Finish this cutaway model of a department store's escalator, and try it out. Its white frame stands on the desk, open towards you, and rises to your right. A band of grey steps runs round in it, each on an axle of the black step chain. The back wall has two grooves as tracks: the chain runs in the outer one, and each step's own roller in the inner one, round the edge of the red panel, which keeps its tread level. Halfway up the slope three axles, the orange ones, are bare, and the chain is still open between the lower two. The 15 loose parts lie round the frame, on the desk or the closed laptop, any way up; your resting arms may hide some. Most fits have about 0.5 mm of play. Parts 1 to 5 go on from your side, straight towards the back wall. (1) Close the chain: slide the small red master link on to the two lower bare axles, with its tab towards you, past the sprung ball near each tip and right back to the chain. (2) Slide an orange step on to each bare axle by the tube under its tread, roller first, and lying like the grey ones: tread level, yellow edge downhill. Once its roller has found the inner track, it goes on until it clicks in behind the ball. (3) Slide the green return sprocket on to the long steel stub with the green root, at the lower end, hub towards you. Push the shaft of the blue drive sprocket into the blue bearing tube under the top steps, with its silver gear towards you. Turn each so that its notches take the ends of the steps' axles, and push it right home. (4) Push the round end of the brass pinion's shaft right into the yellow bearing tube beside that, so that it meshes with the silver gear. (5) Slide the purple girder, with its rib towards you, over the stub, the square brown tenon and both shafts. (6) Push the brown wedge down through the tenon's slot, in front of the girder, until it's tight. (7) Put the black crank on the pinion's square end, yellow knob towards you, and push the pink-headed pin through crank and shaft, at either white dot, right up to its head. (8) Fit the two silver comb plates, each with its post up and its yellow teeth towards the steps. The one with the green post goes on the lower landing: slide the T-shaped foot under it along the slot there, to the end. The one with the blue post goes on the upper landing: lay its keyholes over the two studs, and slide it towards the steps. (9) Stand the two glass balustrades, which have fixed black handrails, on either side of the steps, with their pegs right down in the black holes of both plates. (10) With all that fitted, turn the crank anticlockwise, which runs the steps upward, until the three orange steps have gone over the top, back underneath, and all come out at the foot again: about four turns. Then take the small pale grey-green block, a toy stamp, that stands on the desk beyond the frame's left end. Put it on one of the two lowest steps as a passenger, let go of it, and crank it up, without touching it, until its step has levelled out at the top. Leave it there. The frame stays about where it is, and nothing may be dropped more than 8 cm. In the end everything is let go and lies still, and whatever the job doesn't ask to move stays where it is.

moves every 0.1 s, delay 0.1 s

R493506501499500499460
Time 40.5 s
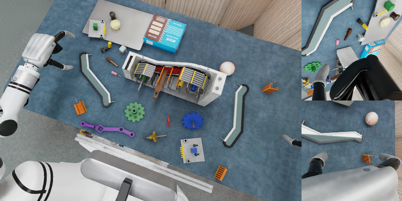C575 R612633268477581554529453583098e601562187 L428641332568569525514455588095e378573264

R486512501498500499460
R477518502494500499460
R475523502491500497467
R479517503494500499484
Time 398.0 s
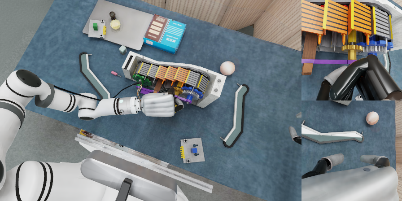C575 R612634268477581554530453583031e581582157 L522654291561574528579446470016e420605283

L501499501497499493490
L501500501498499496490
hold
hold
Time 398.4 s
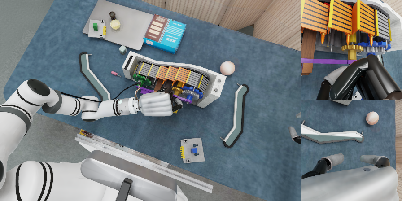C575 R612634268477581554530453583031e581582157 L522654291566571526575441471016e422609280

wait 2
L501500501500500500518
L501500501500500500518
L501500501500500500512
L500501499500500500505
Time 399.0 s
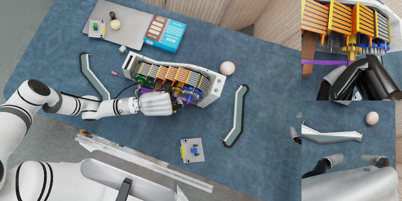C575 R612634268477581554530453583031e581582157 L522654292566570527575441471023e422609280

hold
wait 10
L494493499
L488486497
L477484501498499502496
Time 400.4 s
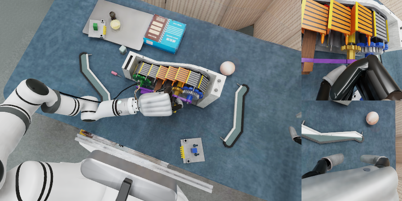C575 R612634268477581554530453583031e581582157 L520651291566570527575440471023e419607281

L469486505497498503500
L476492507498497502500
L477499510497496503500
L472503514495495504500
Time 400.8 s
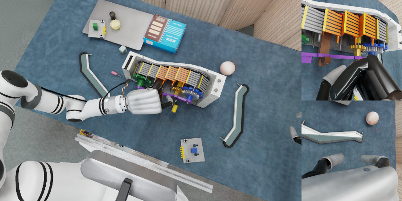C575 R612634268477581554530453583031e581582157 L510647292563573526577441476023e410600283

L467505518495494505500
L467505518494494505500
L467506518494493505500
L468506519494493505500
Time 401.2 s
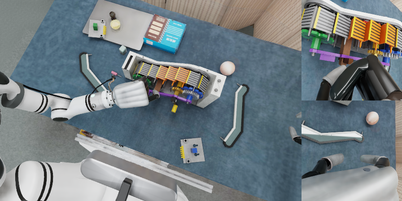C575 R612634268477581554530453583031e581582157 L496650299556579525583445488023e402595282

L469507518493493505500
L468507519493491505500
L469507518493491505500
L470508519492491506500e491485501
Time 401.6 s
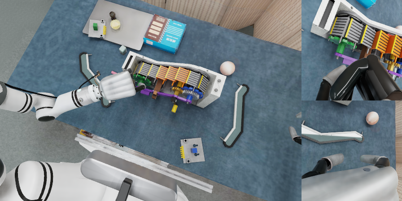C575 R612634268477581554530453583031e581582157 L484652305548585522586450503023e396589281

L470509520491490506500e492483502
L477507515493492505500
L477507516493490505500
L473509518490488505500
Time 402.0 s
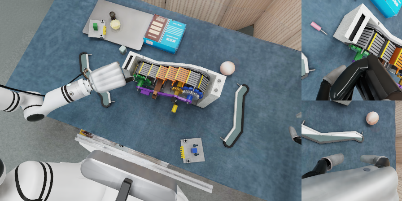C575 R612634268477581554530453583031e581582157 L473656312540590518588457520023e393584281

L480507514493491504500
L482506515494491504500
L478507517491488505500
L474509521490485506500
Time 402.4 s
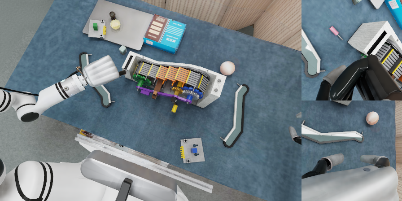C575 R612634268477581554530453583031e581582157 L464659318532594512586466538023e391579280

L477510520490485505500
L479511519490484505500
L481511518490484505500
L486511515490484504500
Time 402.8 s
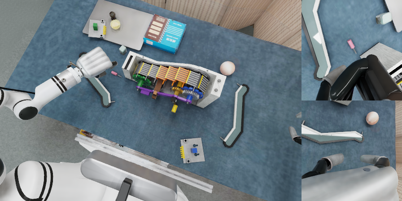C575 R612634268477581554530453583031e581582157 L455664325523597504577479560023e390576280

L489511515491484504500
L497513511491484503500
L503513508492486503500
L506509503494490501500
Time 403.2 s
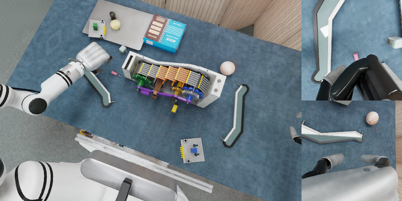C575 R612634268477581554530453583031e581582157 L452669331517599498562491578023e391576282

L506506502496493500500
L506507501497494500500
L507506501497495500500
L506506501497495500500
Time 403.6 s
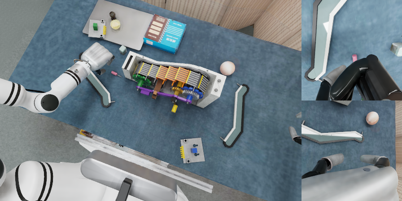C575 R612634268477581554530453583031e581582157 L453672331517598495555495583023e395579285

L505505502498495501500
L505506501498495501500
L505504501498496500500
L503502500
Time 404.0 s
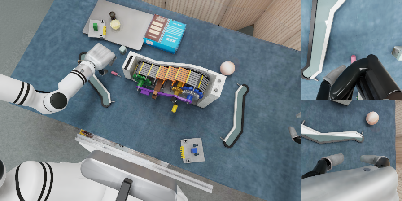C575 R612634268477581554530453583031e581582157 L455674332516598493550498587023e398581286

hold
hold
hold
L503510500499498500500
L506518500499497501500
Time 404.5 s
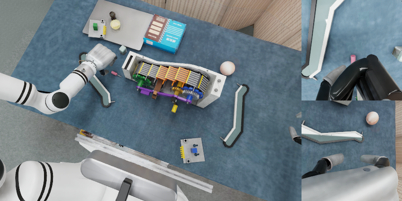C575 R612634268477581554530453583031e581582157 L455676332516598493548499588023e399583286

L506517499499497500500
L505513499
L502512499499500500500
L502511498
